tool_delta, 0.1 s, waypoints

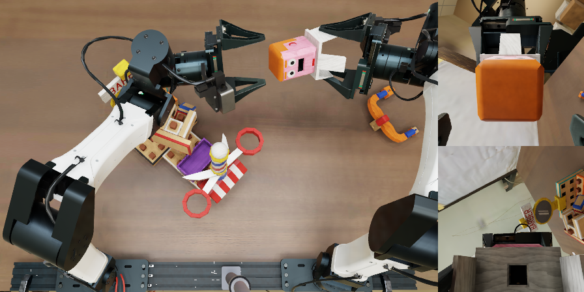R 188 566 347, -89 27 36, 7 87 -49, 81. L 74 573 331, 99 -7 9, 10 88 -47, 89. Camera 896, 1 96 29, 100 -1 0

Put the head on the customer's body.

R500500500500500500484 L500498514501499500501
